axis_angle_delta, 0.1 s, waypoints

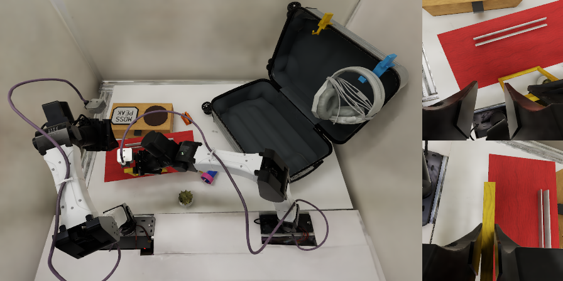R 162 233 190, 3 81 -58, 96 13 23, 14. L 226 331 266, 61 -23 -76, -15 -97 18, 37. Camera -180 5 950, 52 -2 -86, -2 -100 2

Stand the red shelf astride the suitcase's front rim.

right position: -0.3 -5.3 2.3; rotation: -0.66 -0.70 0.26 2.6; gripper: 0.0
left position: 0.7 -3.2 0.6; rotation: -0.84 0.02 -0.55 7.5; gripper: 3.8
